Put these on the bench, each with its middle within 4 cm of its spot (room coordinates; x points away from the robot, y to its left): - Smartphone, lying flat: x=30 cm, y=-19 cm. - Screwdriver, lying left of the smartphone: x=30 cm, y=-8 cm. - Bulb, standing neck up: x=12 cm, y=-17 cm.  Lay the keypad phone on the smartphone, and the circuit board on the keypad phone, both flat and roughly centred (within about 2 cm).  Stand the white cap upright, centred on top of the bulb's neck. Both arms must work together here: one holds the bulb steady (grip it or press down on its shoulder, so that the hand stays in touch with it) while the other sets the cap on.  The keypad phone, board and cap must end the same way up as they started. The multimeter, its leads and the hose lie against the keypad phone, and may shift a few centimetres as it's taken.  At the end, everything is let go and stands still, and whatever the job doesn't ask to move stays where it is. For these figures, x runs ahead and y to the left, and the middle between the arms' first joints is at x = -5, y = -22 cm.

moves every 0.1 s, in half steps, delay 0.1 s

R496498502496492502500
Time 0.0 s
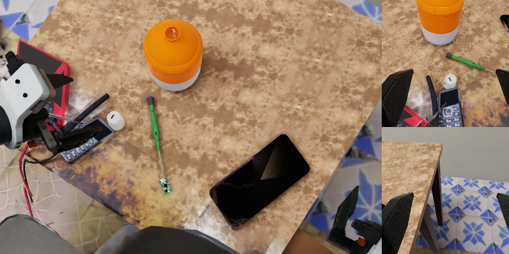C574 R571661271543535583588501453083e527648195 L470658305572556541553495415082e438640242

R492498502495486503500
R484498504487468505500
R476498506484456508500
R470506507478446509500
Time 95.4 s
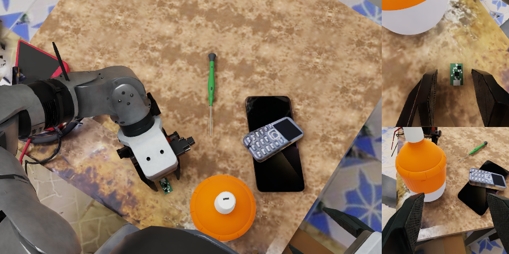C574 R541654262437543564572502570060e550639192 L496686280532575442412501453033e449627288

L497516499
L496512497
L498510496
L499508498500500500468
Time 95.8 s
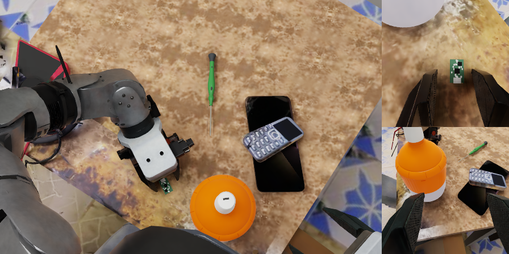C574 R541654262437543564572502570060e550639192 L495688281532575442412501453033e450629287

L498506496498500501468
L496504497499500503482
L496504497499500503489
L496504497499500503489
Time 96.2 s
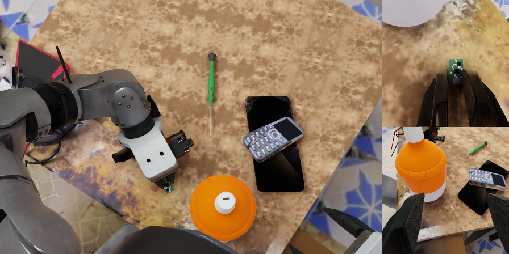C574 R541654262437543564572502570060e550639192 L496689281532575442412501453013e450629287

L496504497499500503489
L496504497
L496504497
L496504497
L496504497
L496504497
L498502496
L498502496
L496502497
L496502497
L498502496
L496502497
L498502496
L498502496
L496496497
L496492497
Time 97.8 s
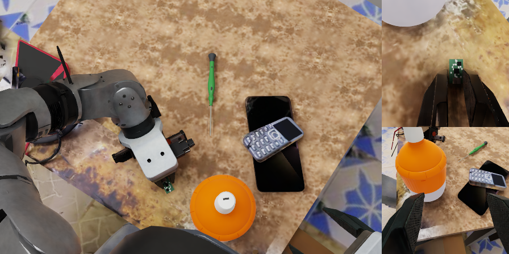C574 R541654262437543564572502570060e550639192 L496689281532575442412501453013e450628288

L499476498
L501462497
L525448514498494496490
L549442529499488494490
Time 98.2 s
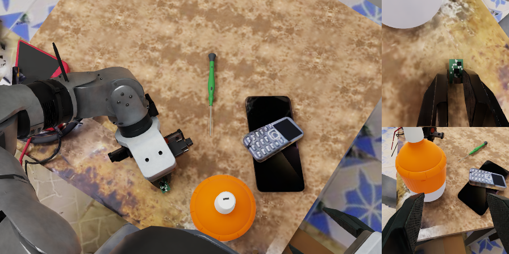C574 R541654262437543564572502570060e550639192 L495685281530576442412498452013e450626289

L572452548500480496490
L584464558500474496490
L592474561498470496490
L592478561499470498490
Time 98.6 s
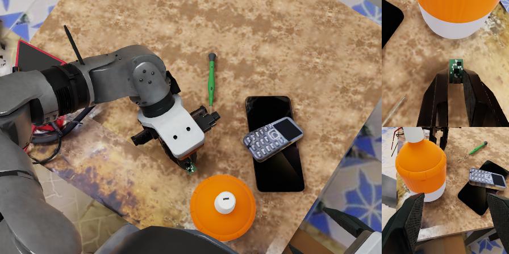C574 R541654262437543564572502570060e550639192 L508679289538575447419499441013e456626291

L597478553499468498490
L601478547501468497490
L604480536501468497490
L607480533501468497490
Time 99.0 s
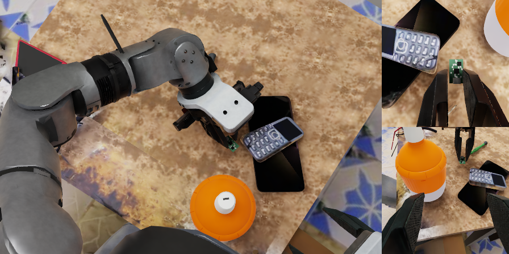C574 R541654262437543564572502570060e550639192 L525677296546576453430498428013e467627293

L590496526501472497490
L571512524501478497490
L539522518504488498490
L521520514505496497490
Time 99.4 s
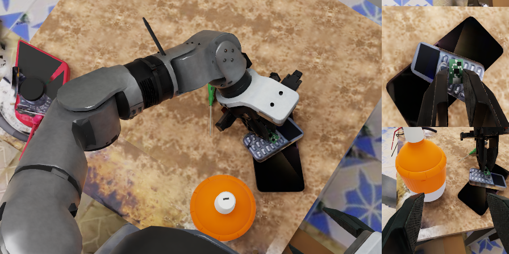C574 R541654262437543564572502570060e550639192 L538679298552575459441497419013e477629292

L508512512504500495490
L510506506504502494490
L509502504504502495490
L509500504
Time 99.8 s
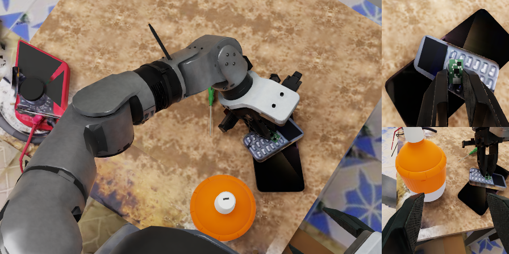C574 R541654262437543564572502570060e550639192 L538682299552575460442498419013e481630291

L509498504504502498520
L506498504504502498520
L504498503502500499515
L504496503
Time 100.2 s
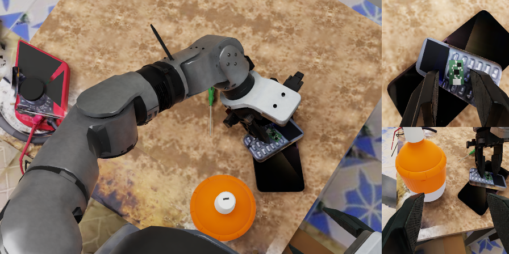C574 R541654262437543564572502570060e550639192 L539682299553575460441499419030e481630291

L504496503
L504496503
L504498503
L504498503
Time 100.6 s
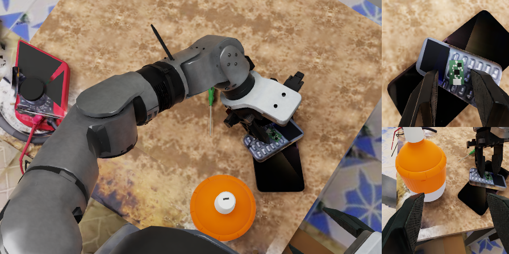C574 R541654262437543564572502570060e550639192 L539682299553575461442498419030e481630291

L504498503
L504498503
L504496503
L504498503
L504496503
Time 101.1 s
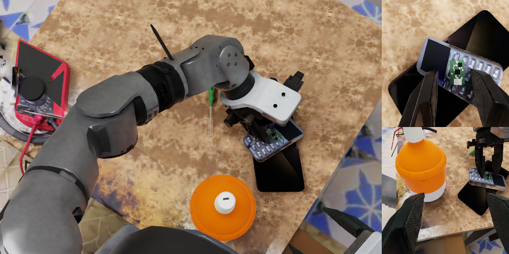C574 R541654262437543564572502570060e550639192 L539682299553575461441499419030e481630291

L503496501
L503498501
L503498501
L503498501
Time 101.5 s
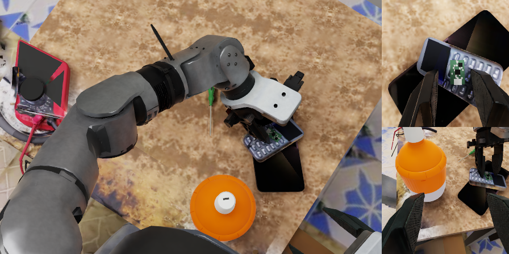C574 R541654262437543564572502570060e550639192 L539682300553575461442499419030e481629291

L503498501
L503498501
L503498501
L503484501
L503470501
L498438501501500497500
L499414498500498496500
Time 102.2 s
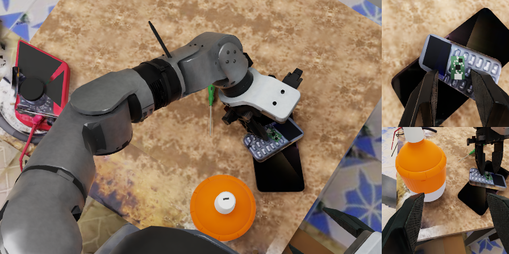C574 R541654262437543564572502570060e550639192 L537680301552577463443499418030e476628292

L463420508498480492500
L430438513495464491500
L414438526497464490500
L425424529499476489500
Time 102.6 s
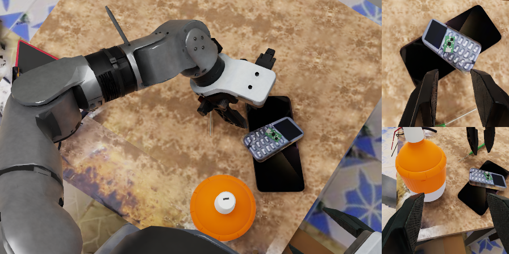C574 R541654262437543564572502570060e550639192 L524671304557577472459497409030e462624294

L442436532501488488500
L447456532500494491500e455484487
L470478520500500491500e477500490
L483488520505498493500
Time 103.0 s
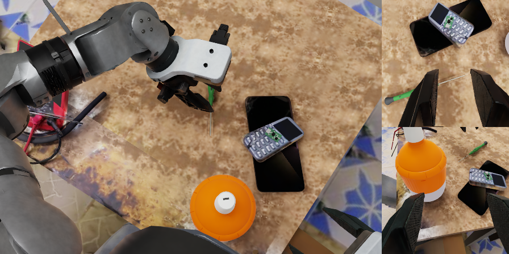C574 R541654262437543564572502570060e550639192 L514665308561575474464496407030e451621292

L495490516506500495500
L499490512504500495500
L502488508
L505488506
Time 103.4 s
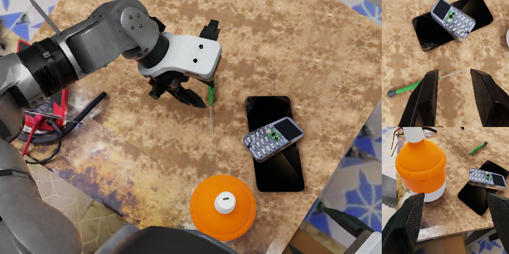C574 R541654262437543564572502570060e550639192 L512665310561575475465498406030e450621292

L505488504
L505488504
L505488504
L503488505
L503488505
L503488505
L503488505
L503488505
L503488505
L503490505
L503490505
L503492505
L502492504
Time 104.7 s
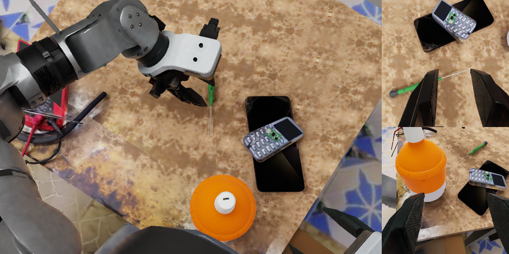C574 R541654262437543564572502570060e550639192 L513665310562575476465499406030e450621292

L502492504
L502492504
L502492504
L502492504
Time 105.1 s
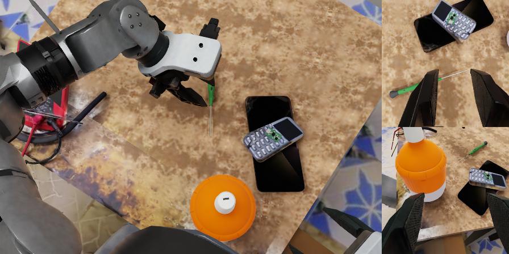C574 R541654262437543564572502570060e550639192 L513665310562575476465499407030e450621292

L502494504
L502494504
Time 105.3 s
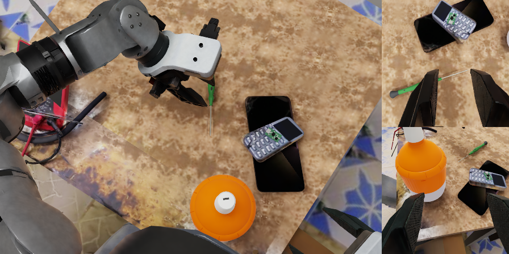C574 R541654262437543564572502570060e550639192 L513665310562575476465499407030e450621292

done
